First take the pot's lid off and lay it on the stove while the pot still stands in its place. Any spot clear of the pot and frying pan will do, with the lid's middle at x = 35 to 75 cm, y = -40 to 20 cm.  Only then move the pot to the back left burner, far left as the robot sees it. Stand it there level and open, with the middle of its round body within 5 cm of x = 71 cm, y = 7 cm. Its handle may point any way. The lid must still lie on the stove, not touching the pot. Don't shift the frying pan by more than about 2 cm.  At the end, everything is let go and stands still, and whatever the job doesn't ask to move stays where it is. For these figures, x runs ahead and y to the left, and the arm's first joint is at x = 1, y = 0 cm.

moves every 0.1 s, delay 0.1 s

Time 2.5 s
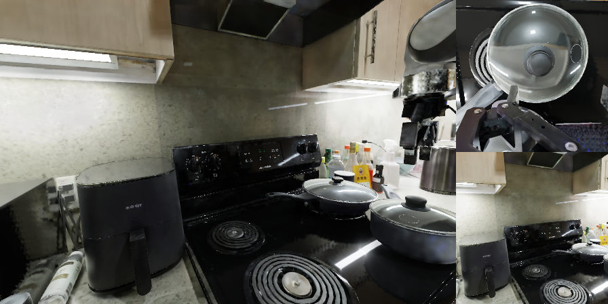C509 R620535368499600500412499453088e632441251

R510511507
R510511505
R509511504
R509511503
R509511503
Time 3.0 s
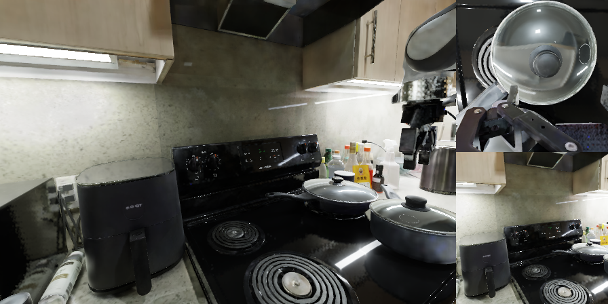C509 R622538369499600500412499453088e631441254

R508508503
R507505503
R506503503
R506502502
R506502502
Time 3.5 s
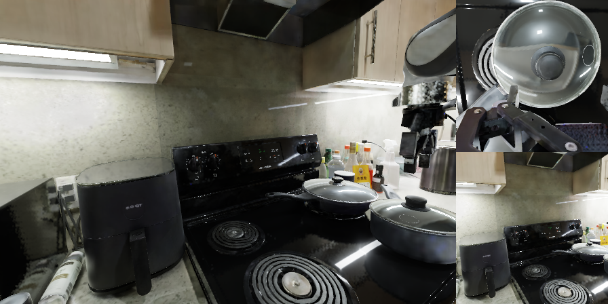C509 R622539369499600500412499453088e631441254

R506501502
R506501502
R506501502
R506501502
R506501502
R505501501
R503501500
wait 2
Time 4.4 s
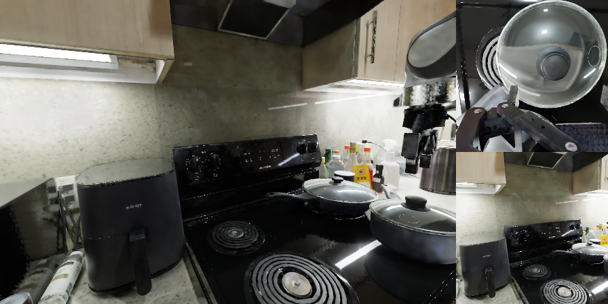C509 R624540370500600501413501451088e631441254

hold
hold
hold
hold
hold
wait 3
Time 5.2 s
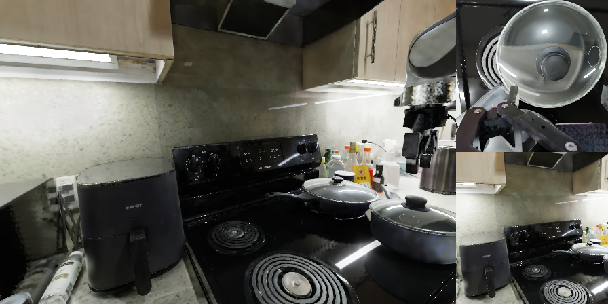C509 R624540369500600502413501451088e631441254

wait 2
R499515500
R499526499
R499534499
R500529500
R500526502
R500522503
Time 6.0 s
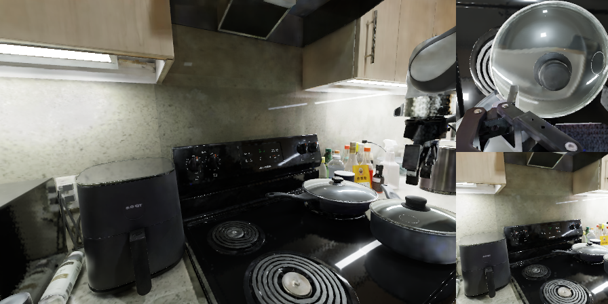C509 R623549368500600502413501451088e630441256

R500520504
R500518503
R500515503
R499511504
R499510504
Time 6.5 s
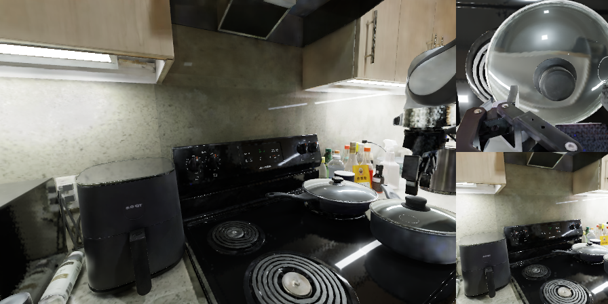C509 R623554368500600502413501451088e629441258

R499511504
R499512504
R500511504
R499510504
R499507504499500501460
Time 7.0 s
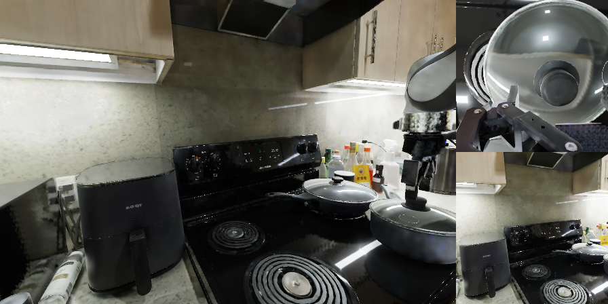C509 R623556368501600502413502451088e629441259

R499505504499500501460
R498504504499500501460
R498503504500501501460
R498503504500501501460
R498503504500501501460
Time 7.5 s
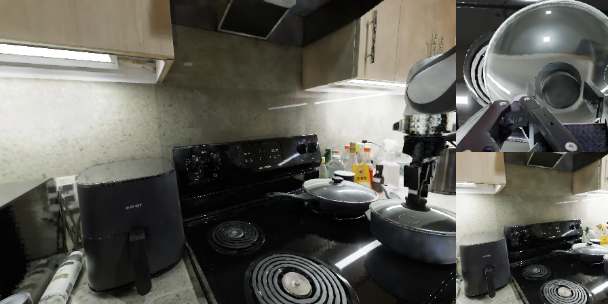C509 R623557368501600502413502451044e629441259

R498503503499501501460
R498503503499501501460
R498503503499501501460
R498503503499501501460
R498503503
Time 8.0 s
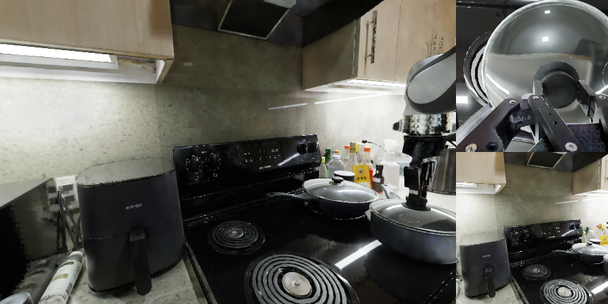C509 R623557368501600502413502451042e629441260

R498503503
R498503503
R498503503
R498503503
R499503502
R499503501
R500503501
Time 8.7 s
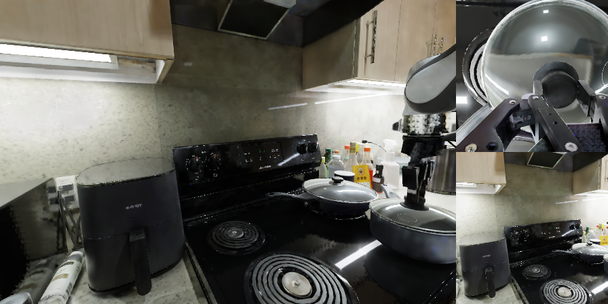C509 R623557369500600501412500452042e628441260

R500503500
R500502500
R500502499
R500502499
R500502499
R500502499
R500502499
R500502499
R500502499
R500491499
R500480499
R490466501
R480453503
R466456506
R456464506
R453474505
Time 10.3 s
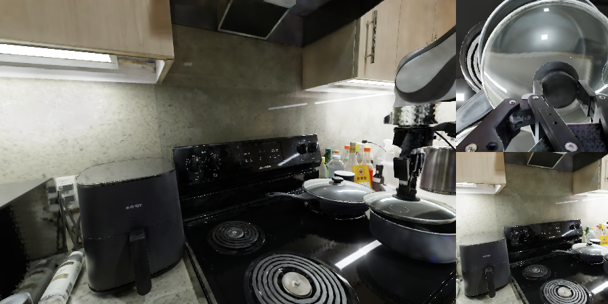C509 R613549372499600501413500450042e627441261

R453482504
R455485506
R457486507
R456486508
R455485509
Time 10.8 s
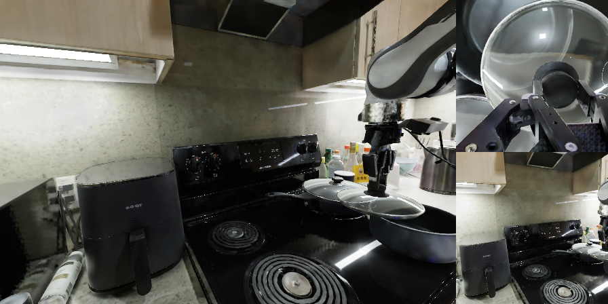C509 R597549374499600501414500450042e623441265

R455485509
R455485509
R455486510
R456487509
R458495509
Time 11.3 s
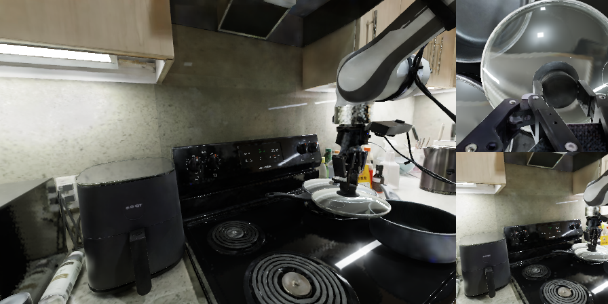C509 R578550378499600501414500450042e616442272

R460503508
R464509508
R474518508
R482526508502502500490
R489529507502502500490
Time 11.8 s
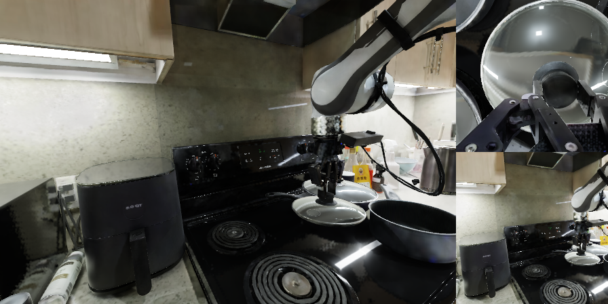C509 R567559379500600499414500450042e610444280

R493530505502502500490
R496528502502502501490
R497523500502502501490
R497513499503502501490
R497507499503501502490
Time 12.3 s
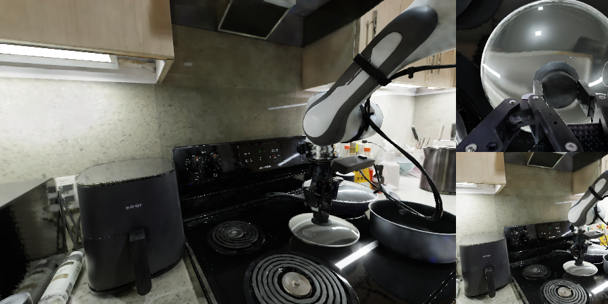C509 R566575381502600499413501451042e604448287

R496502498503501502490
R497500498502501502490
R497498498
R497496498
R497497498
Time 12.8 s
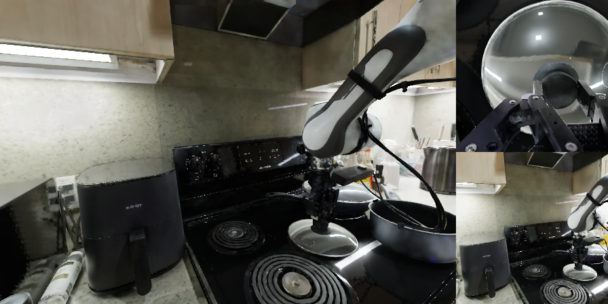C509 R566579381501600500413501451042e602449290

R497500497
R498502497
R498503497
R498504496
R499504496501500501524
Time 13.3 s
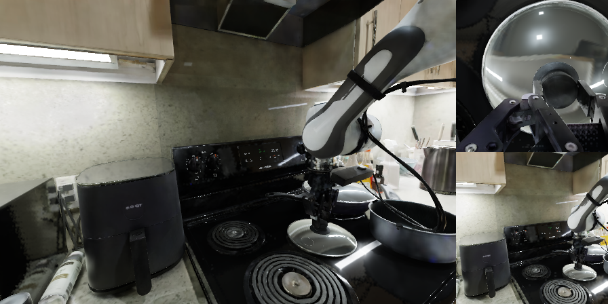C509 R566579382501600500412501452042e602449290

R499504495501500501524
R499504495501499501524
R499502495501499501517
R498496496501499501508
R498492497
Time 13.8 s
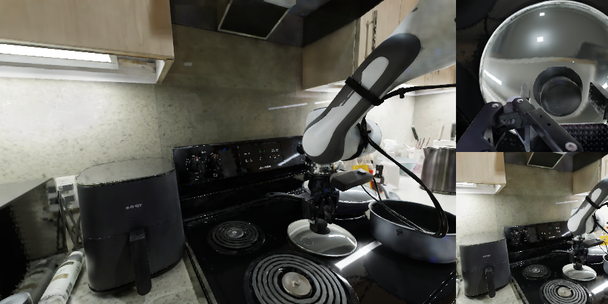C509 R566583381502600500412501452066e601450291

R498490497
R498490497
R498490497
R498490497
R499490497
R500491497
R502493496
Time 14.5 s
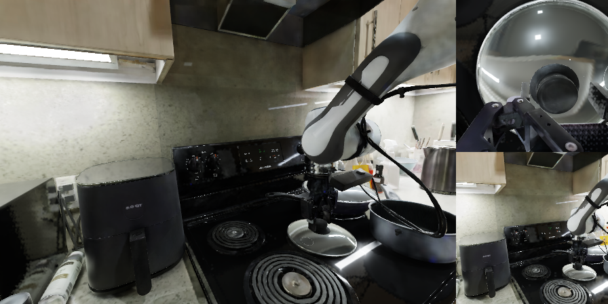C509 R565581381500600501413501451066e601449291

R503497496
R503499497
R502501498
R502502499
R501502499
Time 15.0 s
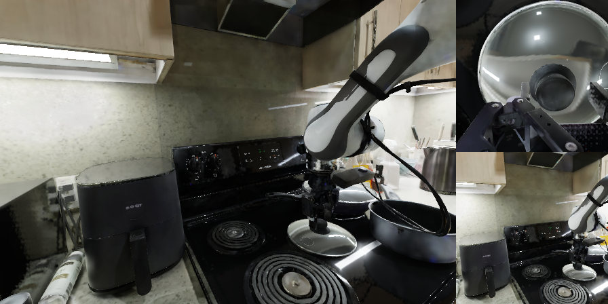C509 R565580380500600501413500451066e603448288

R501502499
R501502499
R502502500
R502502500
R502501500
hold
R501484500
R501467500
R506446500
R512430498
R530428498
R546433499
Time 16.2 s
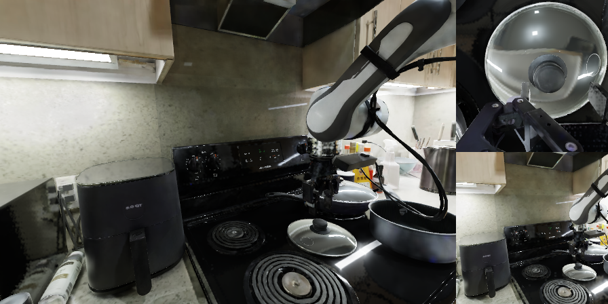C509 R568561381498600502413499451066e609445281

R556455498499501497500
R558474498498500497500
R556489497498500497500
R541498495498500497500
R540501495498499497500
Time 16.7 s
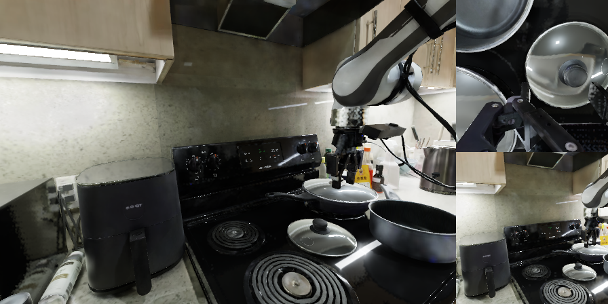C509 R585551381498600503412499452066e617442273

R542501495498499497500
R549501496498499497500
R541500497
R542499496
R544499496
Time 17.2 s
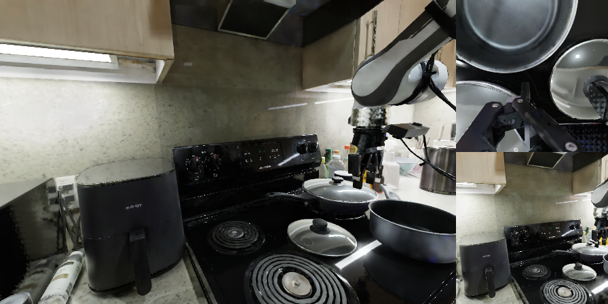C509 R599551381498600502412500452066e620441271

R549500496
R541500497
R542500497
R543500497
R548500498
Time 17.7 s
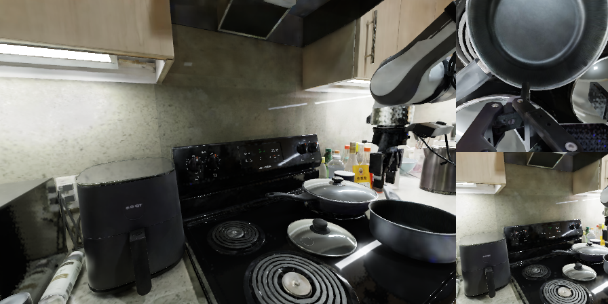C509 R615552381498600502412500452066e623441269

R540500498
R542499498
R540499498
R540500498
R538500499
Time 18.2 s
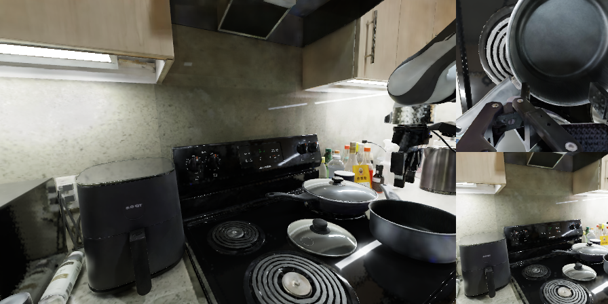C509 R630552380498600502412499452066e625441268

R528499499
R524499500
R521499501
R520499501
R520499502
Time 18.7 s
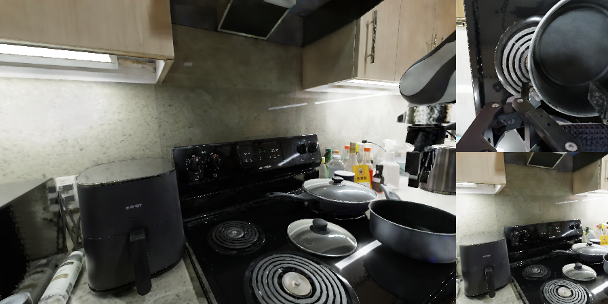C509 R636552379498600502413499452066e626441268

R519499502
R518499503
R518498503
R518498504
R516498504
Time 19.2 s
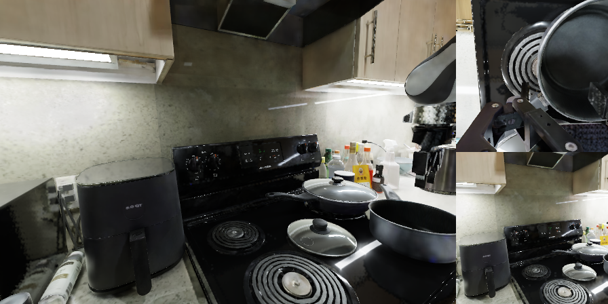C509 R640552379498600502413499451066e627441268

R513498505
R510498505
R509498505
R509498505
R509498505
R509498505
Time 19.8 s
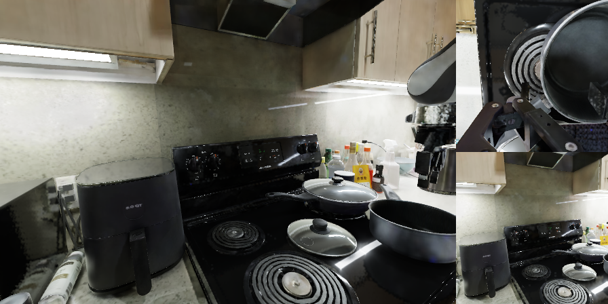C509 R641552379498600502413499451066e627441268

R508499505
R505500504
R502501502
hold
hold
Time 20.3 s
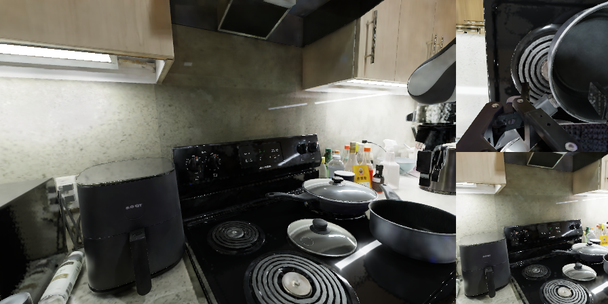C509 R643552380500600503413501451066e627441269

hold
hold
hold
hold
hold
hold
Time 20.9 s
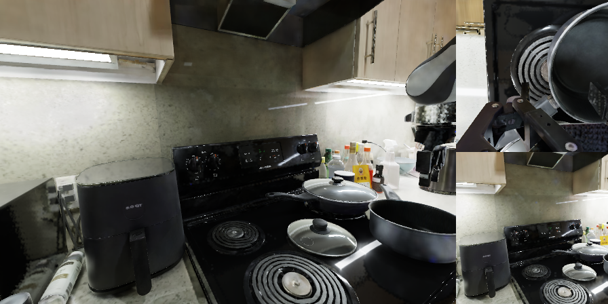C509 R643552380500600501413501451066e626442270

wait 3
R499515501
R498530502
R498537503
R497546504
R496547504502501502500
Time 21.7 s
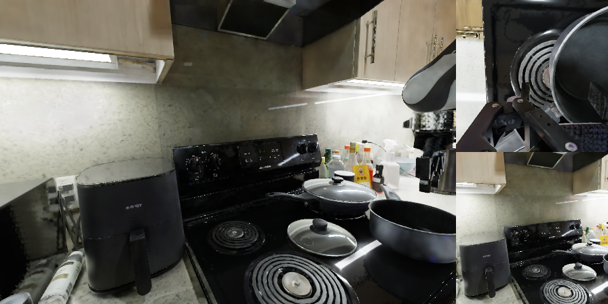C509 R643561380502600498413501451066e624443276

R496544504503500503500
R497535504503500503500
R497529503503500503500
R497524503504500503500
R497521502504500503500
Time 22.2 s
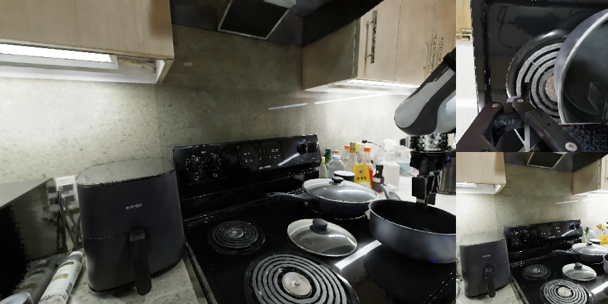C509 R643571381502600498413501451066e622444283

R497519502504500502500
R497516501504500502500
R497515501504500502500
R496514501504500503500
R496514501503500503500
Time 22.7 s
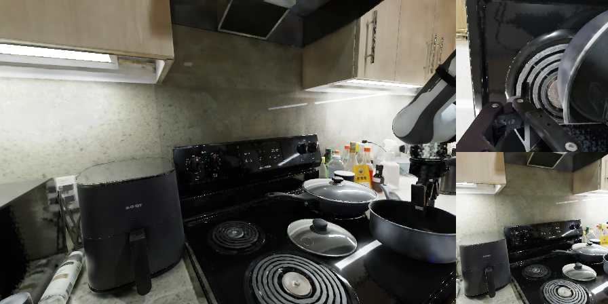C509 R643577381502600498413501451066e620445286

R496512501503500503500
R496510501503500502500
R497508502504500502460
R496506502504500502460
R496505501504500503460
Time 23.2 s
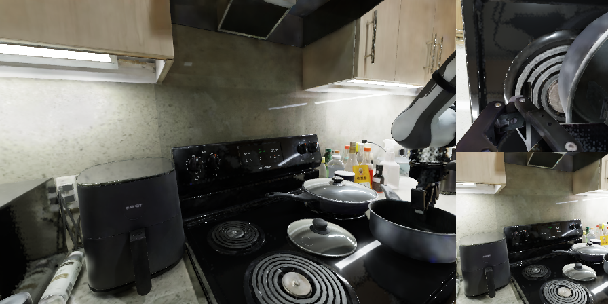C509 R643579381502600498413501451048e620446288

R496504501504500503460
R496504501504500503460
R496504501504500503466
R496504501504500502476
R497504500504500502486
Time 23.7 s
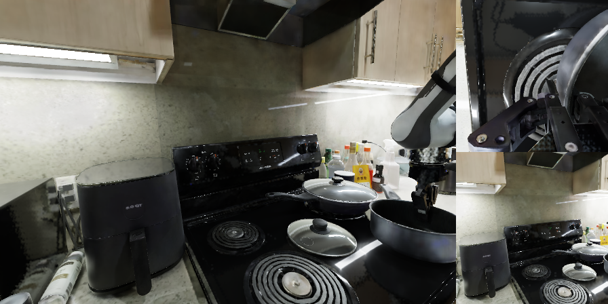C509 R643578381502600498413501451009e620446288

R497504500503501502492
R497505500503501502492
R497505500503501502492
R497505500503501502492
R497505500503501502492
R497505500503501502492
R497505500503501502492
R498504500503500501492
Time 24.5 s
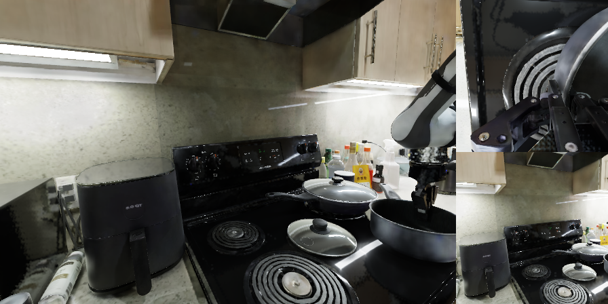C509 R643578381501600499413500451009e620446288

R498504500503500501492
R498504500503500501492
R498504500503500501492
R498504500
R498504500
R498504500
R498504500
R498504500
R498504500
R498504500
R498504500
R498504500
R498492499
R498479498
R499459496
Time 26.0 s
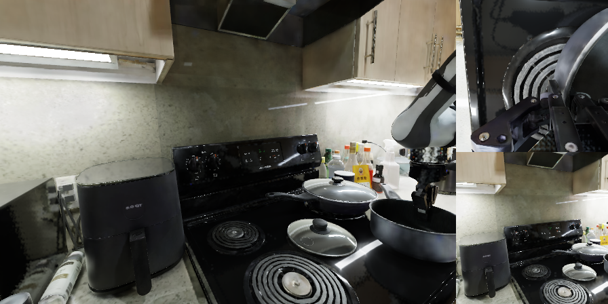C509 R643578381501600499413500451009e621445285

R499440494
R493425488501505501492
R487416485501509502492
R474427483501513502492
R464443482501515501492
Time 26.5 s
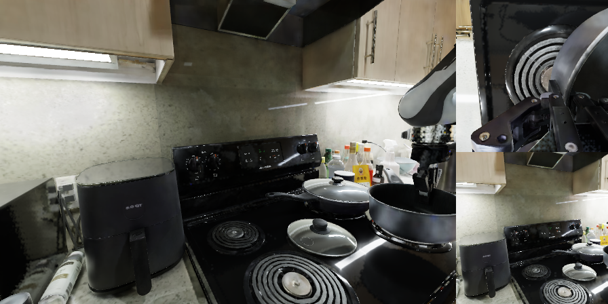C509 R639557379499600501409500458008e624442274

R461460483501515501492
R458475482500516500492
R457484481500518500492
R459487481500518499492
R458487481501518500492
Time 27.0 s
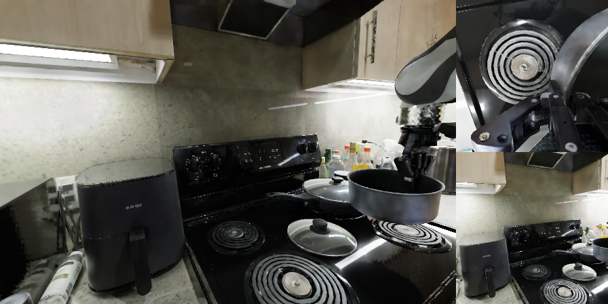C509 R623553375498600501403498474008e626441265

R457486481501519500492
R458485481501519500492
R457485481502519500492
R456485482502520501492
R457485483502519501492
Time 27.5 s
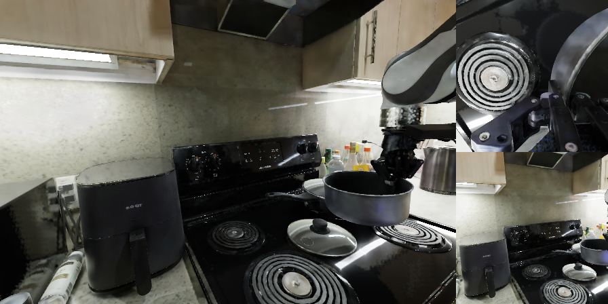C509 R607552370499600500400499496008e625441261

R456486484502520501492
R454486485502520502492
R454487486502520503492
R453487487502520503492
R452487489503520503492
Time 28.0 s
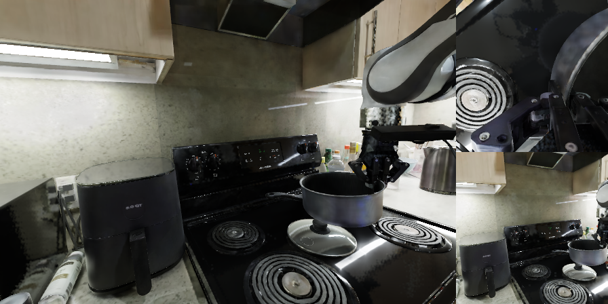C509 R590552365499600500402499519008e623440259

R451488490503521502492
R450488493503520502492
R449489496503520503492
R449490499503520503492
R461490503502515503492
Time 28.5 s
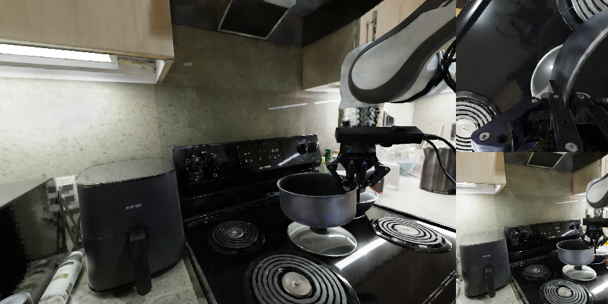C509 R572552360499600502409498541008e620440259

R460490506502515502492
R457491509502516502492
R450491510502518502492
R456491509502514502492
R454491511502514503492
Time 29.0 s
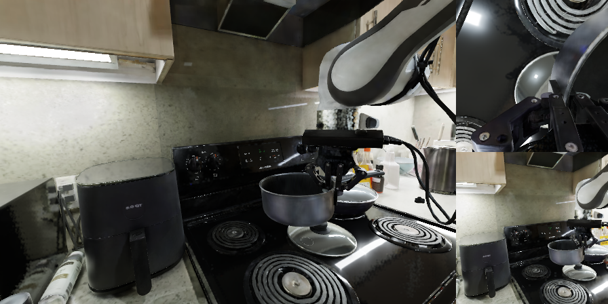C509 R557552359499600503418498557008e615441264

R453491513502515503492
R448491515502516503492
R455491513502513502492
R454492515501513502492
R453493517501513502492
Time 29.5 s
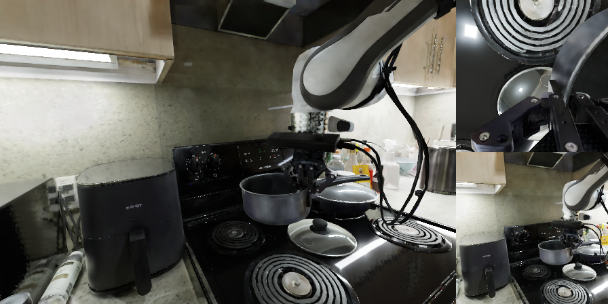C509 R543553361498600503427497568008e610442270

R450492520502514502492
R458492518502512501492
R458497521502508501492
R459501523502505500492
R458504526502504499492
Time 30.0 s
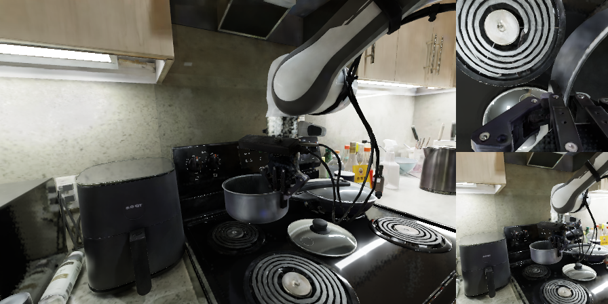C509 R527555364497600503435496576008e602446280

R461514525503503499492
R465523524503503499492
R470529522503502500492
R479529518503502500492
R486525515503501500492
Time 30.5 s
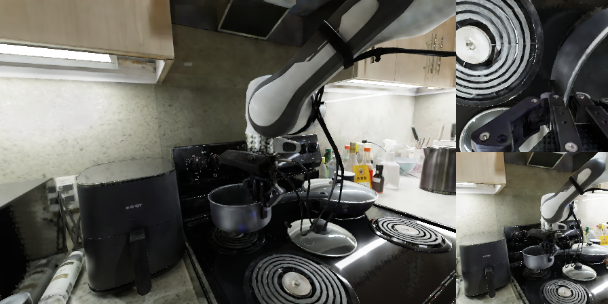C509 R518567368497600502436497577008e595450288

R491518513503501500492
R493511512503501500492
R494505511503501500492
R495498511504502500492
R496496510504502500492
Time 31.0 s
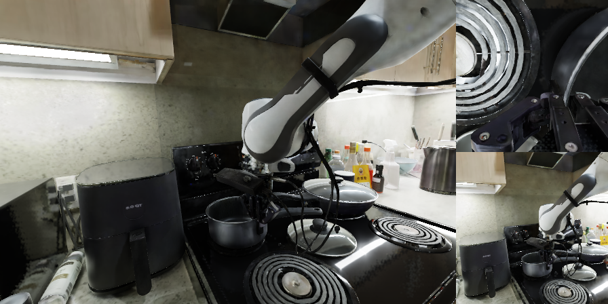C509 R516576370497600502436496577008e592454294

R498499508503501500492
R498502507503501500492
R499504507
R500506506
R501507505
